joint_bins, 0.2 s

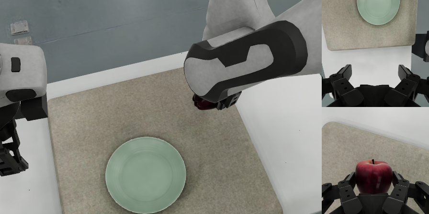R joints 6 5 6 -142 0 148 37, 466 -143 126, 1 1 -100, -94 -35 -1, 64. L joints -1 -41 -1 -153 -1 113 45, 334 242 324, 2 -1 -100, -100 2 -2, 85. Camera 47 78 839, 50 -11 -86, -22 -97 0

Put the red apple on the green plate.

132 124 132 126 128 125 137 71 128 128 128 128 128 128 128 255
